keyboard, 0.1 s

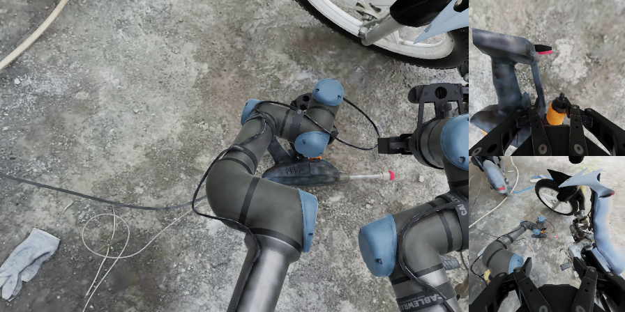R 315 1182 614, -1 88 47, 100 -2 5, 87. L 211 1926 969, -7 100 -3, 91 7 41, 52. Camera 1984, 0 90 45, 100 0 0

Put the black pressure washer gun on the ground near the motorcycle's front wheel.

L> x40
